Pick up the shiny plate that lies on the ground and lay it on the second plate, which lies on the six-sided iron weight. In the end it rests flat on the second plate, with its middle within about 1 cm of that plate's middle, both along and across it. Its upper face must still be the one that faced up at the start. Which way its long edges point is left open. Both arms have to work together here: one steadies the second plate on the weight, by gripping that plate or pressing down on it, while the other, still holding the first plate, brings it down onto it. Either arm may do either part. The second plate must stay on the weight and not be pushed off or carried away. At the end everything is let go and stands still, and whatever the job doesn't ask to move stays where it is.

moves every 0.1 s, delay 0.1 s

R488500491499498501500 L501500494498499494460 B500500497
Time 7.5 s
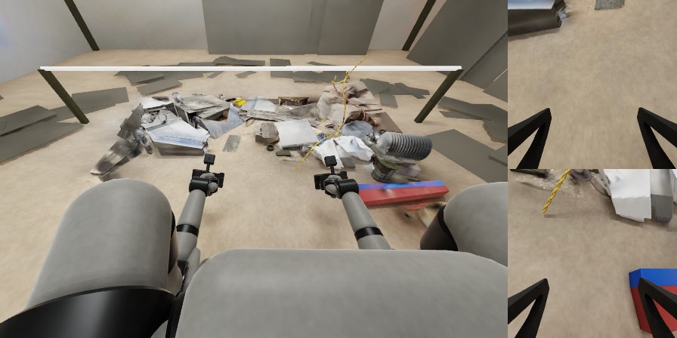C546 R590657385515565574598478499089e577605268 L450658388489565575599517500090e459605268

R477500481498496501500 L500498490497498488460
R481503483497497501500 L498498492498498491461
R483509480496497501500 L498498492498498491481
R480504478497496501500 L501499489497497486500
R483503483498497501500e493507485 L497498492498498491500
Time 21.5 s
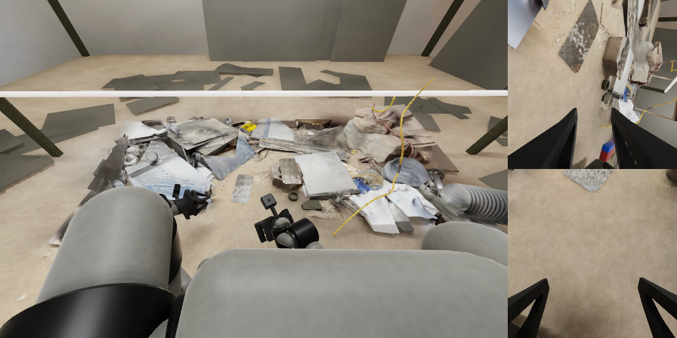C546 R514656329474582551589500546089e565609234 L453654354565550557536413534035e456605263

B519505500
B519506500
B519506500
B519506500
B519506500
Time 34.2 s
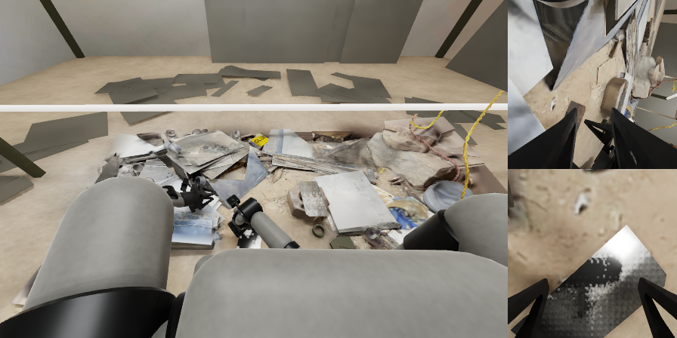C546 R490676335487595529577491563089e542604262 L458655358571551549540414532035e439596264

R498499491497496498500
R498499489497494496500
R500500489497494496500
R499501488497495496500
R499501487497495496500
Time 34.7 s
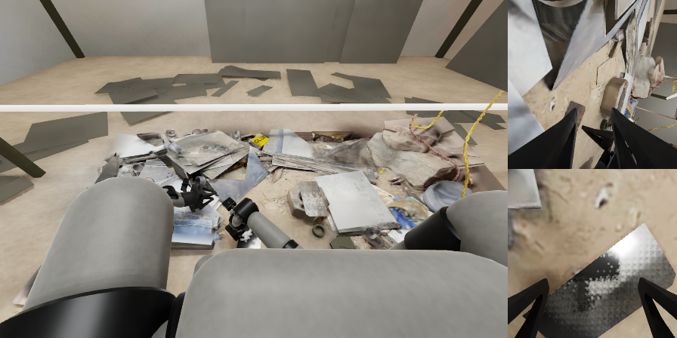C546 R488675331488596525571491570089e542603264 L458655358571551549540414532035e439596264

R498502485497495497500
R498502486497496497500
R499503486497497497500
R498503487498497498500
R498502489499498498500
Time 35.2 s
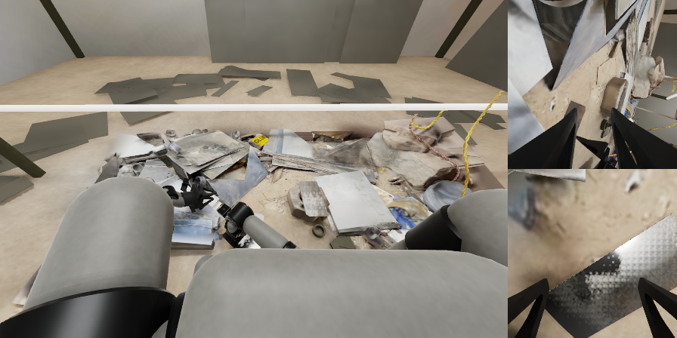C546 R486675324491598520565491575089e543603264 L458655358571551549540414532035e439596264

R499503490498498498500
R499503490
R500503491
R499503491499499499500
R499503491
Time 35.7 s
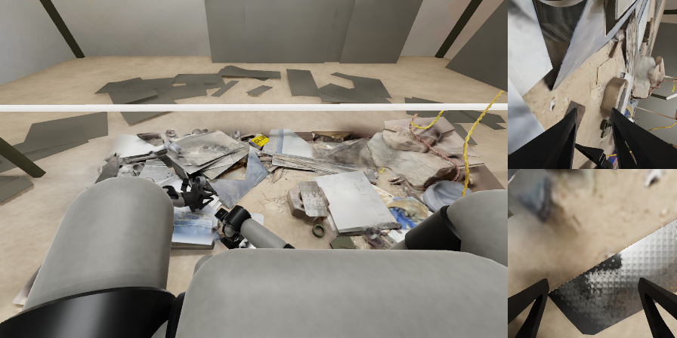C546 R484676320492598518563491577089e542603263 L458655358571551549540414532035e439596264

R500501494
R501501496e502500503
R502501498e502499504
R503501502
R503501503
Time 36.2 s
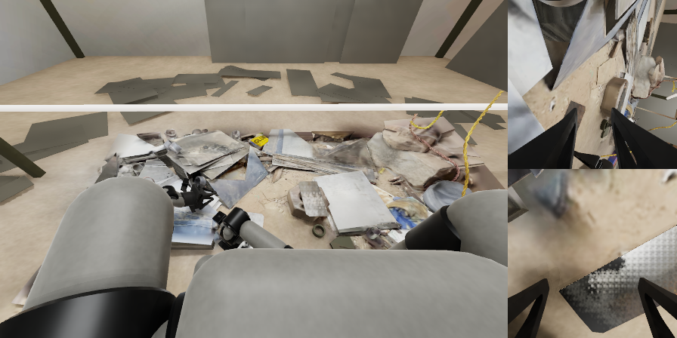C546 R483676317491598516562493578089e543603263 L458655358571551549540414532035e439596264

R503501502
hold
hold
hold
hold
R501504500
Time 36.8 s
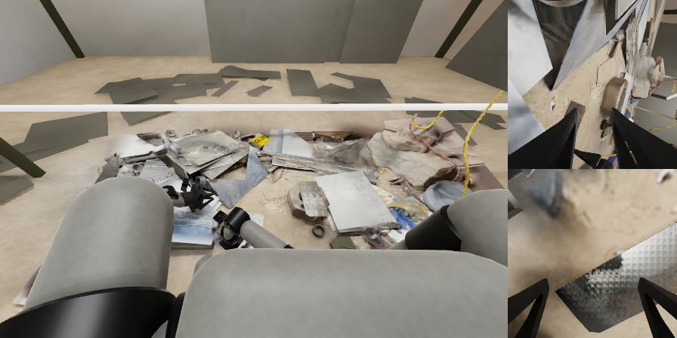C546 R484676318492598517562491578089e543603263 L458655358571551549540414532035e439596264

R501507499
R501508499
R500508500
R500508500
R500508500
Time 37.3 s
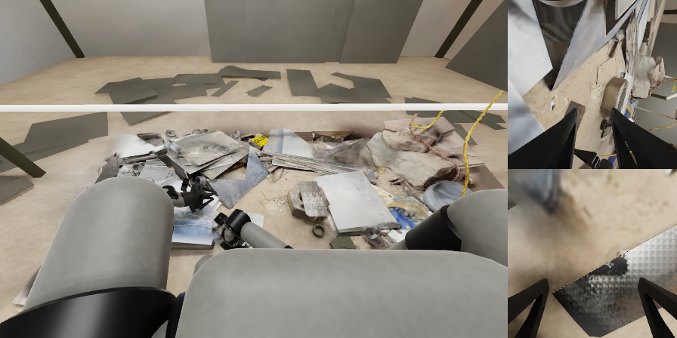C546 R484679317493598516562491578089e543603263 L458655358571551549540414532035e439596264

R499505501
R499503500
R498502501
R498502501
R498503500
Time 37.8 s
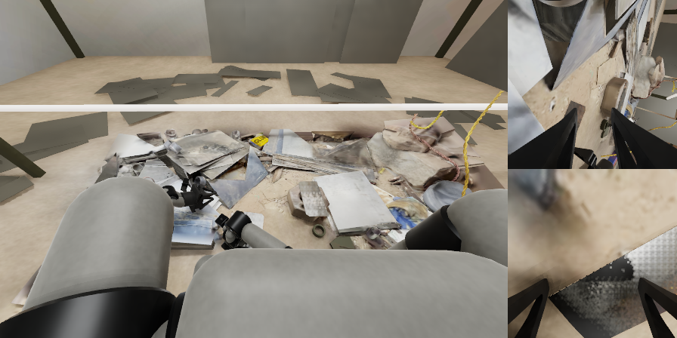C546 R485681317493598516562491578089e543603263 L458655358571551549540414532035e439596264

R497502501
R497502500
R497502500
R498502501
R498502500
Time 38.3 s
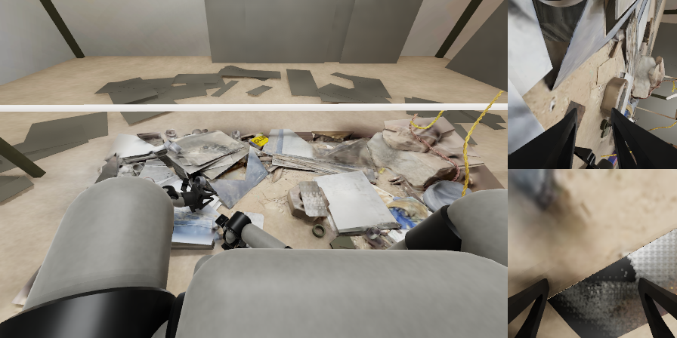C546 R485682317493598517562491578089e543603264 L458655358571551549540414532035e439596264

R498502500
R500500500
hold
hold
hold
R500502499
R499502499
R499502499
R499502499
R499502500
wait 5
R502500503
R505500505
R506502504
R509503505500501498500
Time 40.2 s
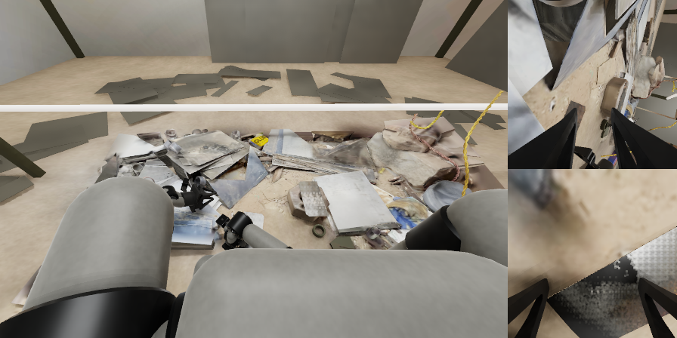C546 R485682318492598517562492578089e543603263 L458655358571551549540414532035e439596264

R511503507
R511502508
R513501509501501498500
R515501510501502498500
R514502509
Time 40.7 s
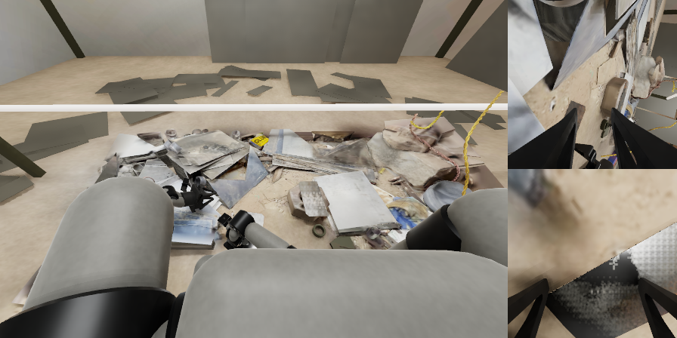C546 R487683319492598516563493578089e544603264 L458655358571551549540414532035e439596264

R513503508
R514503508500501498500
R513503507
R515503508501502497500
R516503508501502497500
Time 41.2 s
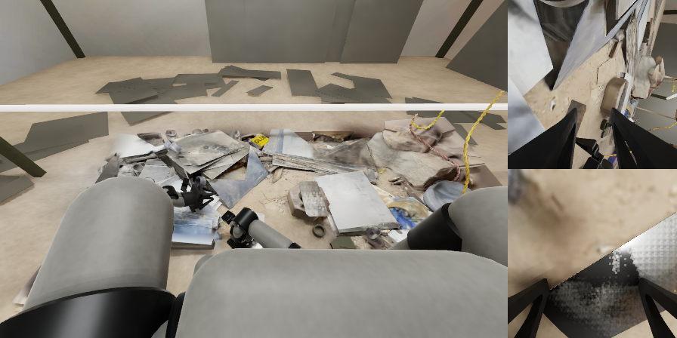C546 R490683321492598516564493577090e546603265 L458655358571551549540414532035e439596264

R515502507501502497500
R516503507501501497500
R517503508500501497500
R515503507500501497500
R515504507500502497500
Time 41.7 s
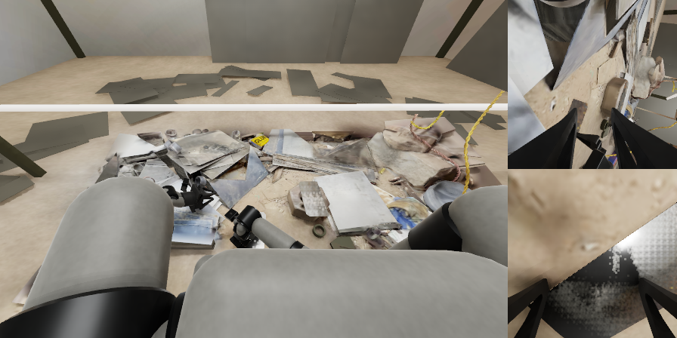C546 R493683323492598516565493575090e547603265 L458655358571551549540414532035e439596264

R516504506500502497500
R516503506500502497500
R519502507501502496500
R520504508501502496500
R516504506500501497500
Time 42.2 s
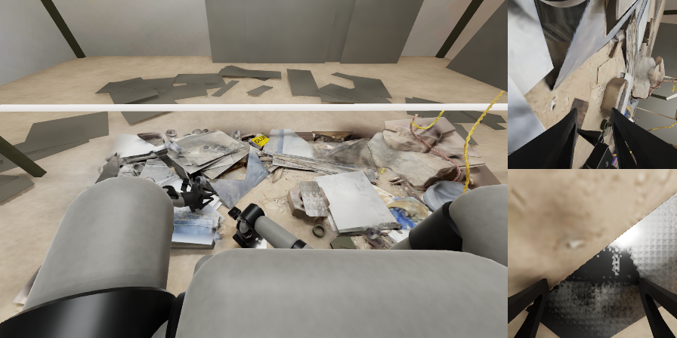C546 R496683325492598516567493574090e549603266 L458655358571551549540414532035e439596264

R518504506500501497500
R520504507500502496500
R517504506500502496500
R518503507500502496500e508498507
R522502509500502496500e510497508
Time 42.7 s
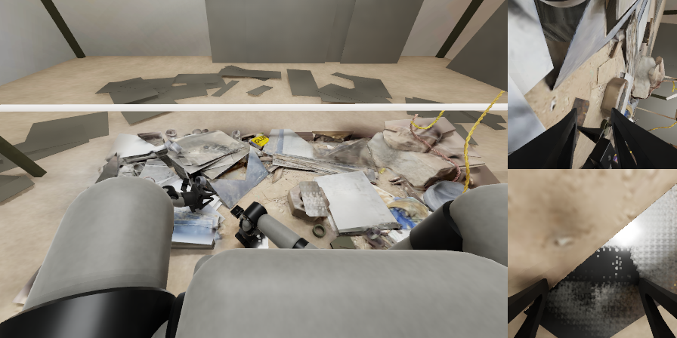C546 R498683326492599515568494573090e550603266 L458655358571551549540414532035e439596264

R519502507501501496500
R515503505500501497500
R515505505500502497500
R515505505500502497500
R517505506500501497500
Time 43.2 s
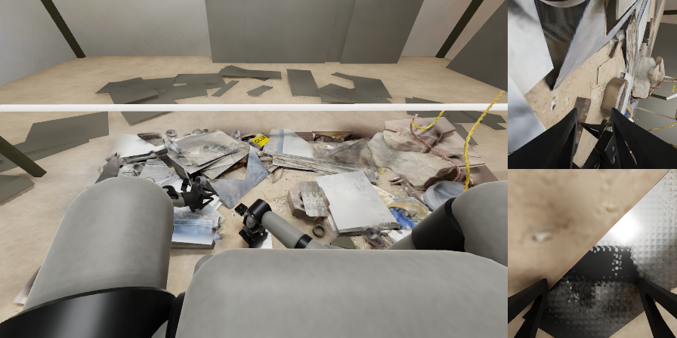C546 R501683328493599515570494572090e552602268 L458655358571551549540414532035e439596264

R520503507500502496500
R521503507500502496500
R519503507501501496500
R520503508501501496500
R519503507500502496500
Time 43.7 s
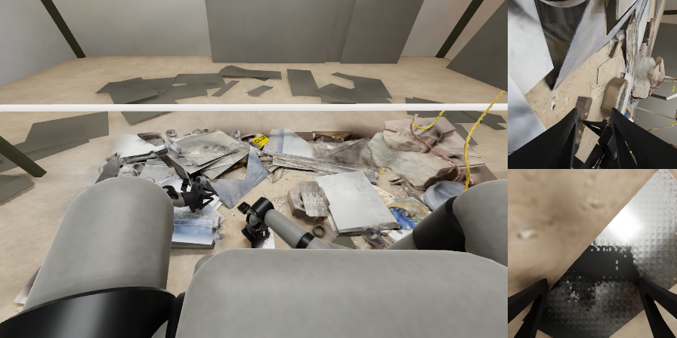C546 R504683330494599515570494571090e553602269 L458655358571551549540414532035e439596264

R516503506500502496500
R514503504501501496500
R513504503501500496500
R512504503501500496500
R500500500500500500500
hold
hold
R502501500
R502501500
hold
hold
hold
hold
R501502500
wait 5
R500502500
R500502500
R501502500
R501502500
R500502500
R501502500
R501502500
R501502500
R501502500
R505502501500502498500
R509501502500504496500
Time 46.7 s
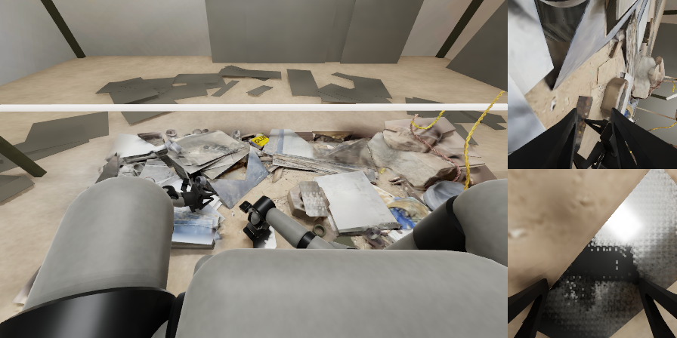C546 R506683331494599515571494570090e554602269 L458655358571551549540414532035e439596264

R508499504501503496500
R509500503500503497500
R508503502499503499500
R507504502
R507504501499502500500
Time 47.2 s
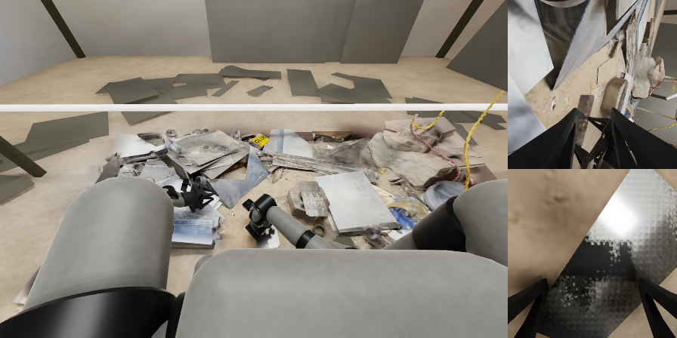C546 R509682333499599515574491566090e553602269 L458655358571551549540414532035e439596264

R511503502499503500500
R511501502500503499500
R513500503500503498500
R512500503500503499500
R509500502
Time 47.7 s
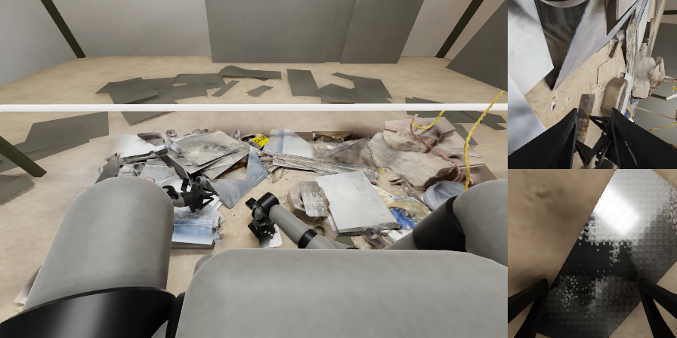C546 R512682334499599515576491564090e554602269 L458655358571551549540414532035e439596264

R509502502499503499500
R510503503499503499500
R508504502
R510504502500503499500
R513503503499504499500
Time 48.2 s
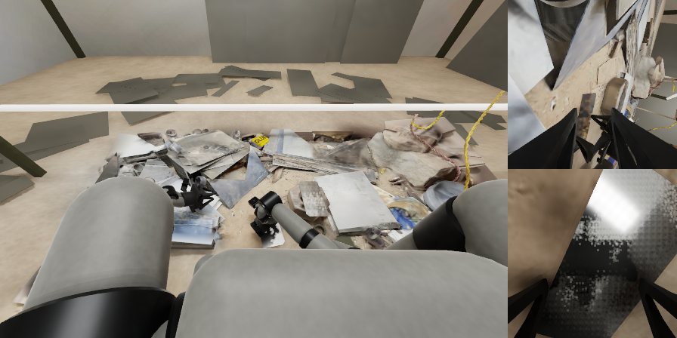C546 R515682334499599514578492561090e554602269 L458655358571551549540414532035e439596264

R514501503500503498500
R515500504500503498500
R516500505500503498500
R512501503500503498500
R512502503500503498500
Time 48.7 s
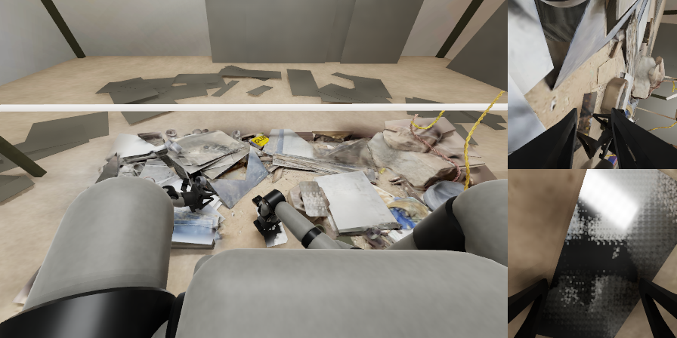C546 R518682336500599513581492558090e555602269 L458655358571551549540414532035e439596264

R514503504500503498500
R511503503
R514502504500503498500
R518501505500504498500
R517501505500503498500
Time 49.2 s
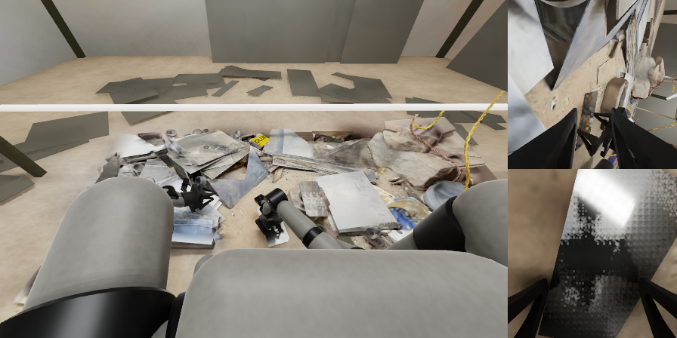C546 R521683337500599512583493555090e555602270 L458655358571551549540414532035e439596264

R516499504500503497500
R517500505500504497500
R513500504500503498500
R511499504500502499500
R513500504500503499500
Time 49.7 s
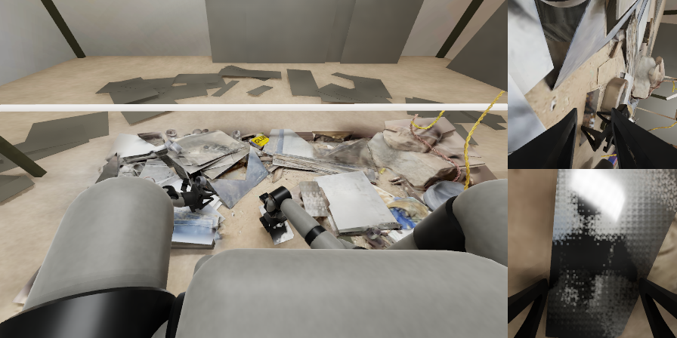C546 R525682338502599512585492552090e556602270 L458655358571551549540414532035e439596264

R512501504500503499500
R510500504500503498492
R511498504500503497492
R512500504500504497491
R509500503500504498495
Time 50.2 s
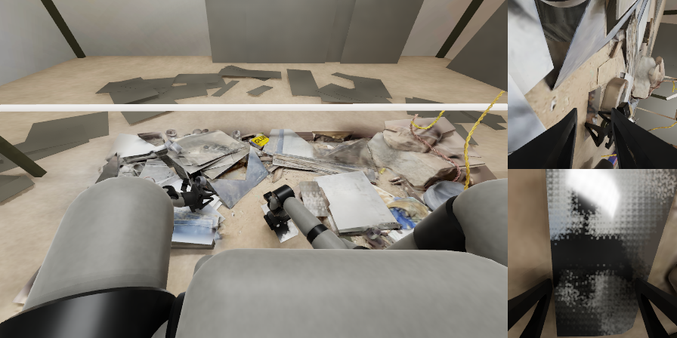C546 R530682339505599511587491548081e556602270 L458655358571551549540414532035e439596264

R507500503501503498491
R506500503500503499494
R504501502500503500492
R505501502500504499494
R508500504500504498491
